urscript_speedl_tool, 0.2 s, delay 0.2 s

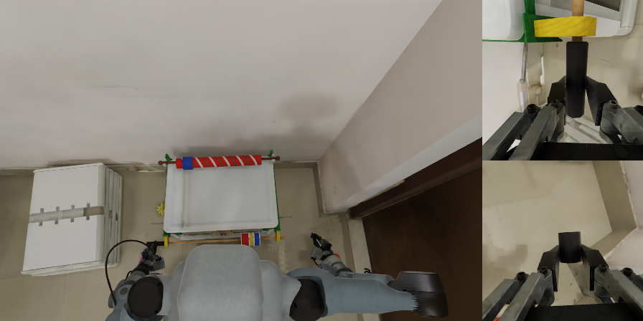R 390 1391 150, -19 68 71, 26 -66 70, 25. L -371 1295 106, 6 71 70, 3 70 -71, 20. Camera 1568, 1 93 37, 100 -2 0

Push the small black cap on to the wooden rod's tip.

speedl(in_tool([0.169, 0.057, -0.053, -0.43, 0.24, -0.49]), a=5) # right
rq_move(255) # right
speedl(in_tool([0.000, 0.000, 0.000, 0.00, 0.00, 0.00]), a=5) # left
rq_move(255) # left
